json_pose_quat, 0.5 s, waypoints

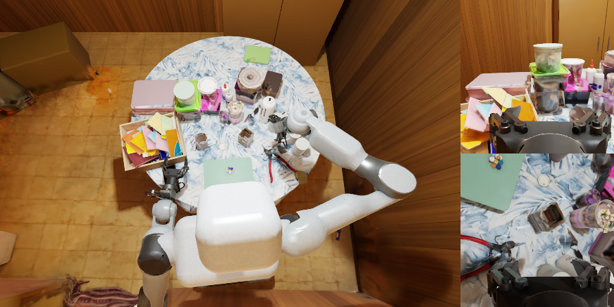R 482 -265 261, 29 16 -94, 91 25 33, 89. L 419 210 211, 96 -14 -25, -15 -99 0, 89. Camera 19 -28 1360, 32 -2 -95, -10 -99 -1
{"right": {"position": [0.482, -0.265, 0.261], "rotation": [0.070, 0.592, 0.788, 0.156], "gripper": 0.089}, "left": {"position": [0.419, 0.210, 0.211], "rotation": [0.046, 0.787, -0.060, 0.612], "gripper": 0.089}}

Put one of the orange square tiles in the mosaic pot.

{"right": {"position": [0.421, -0.098, 0.170], "rotation": [0.027, 0.370, 0.928, 0.040]}}
